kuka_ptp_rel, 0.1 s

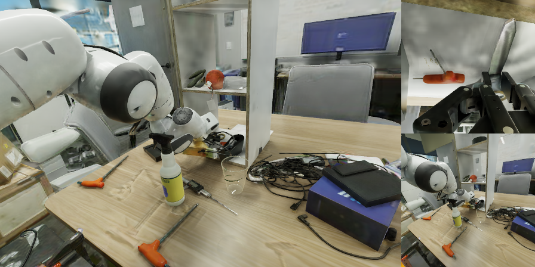R joints -1 72 19 -76 25 197 -42, 842 134 39, 71 16 -68, -22 98 1, 18. Camera 125 -341 486, 73 54 -42, 56 -82 -8

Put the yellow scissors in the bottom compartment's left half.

PTP_REL {A1 0.26, A2 -0.07, A3 -0.28, A4 -0.01, A5 0.29, A6 0.13, A7 0.09}
GRIP(0.0)
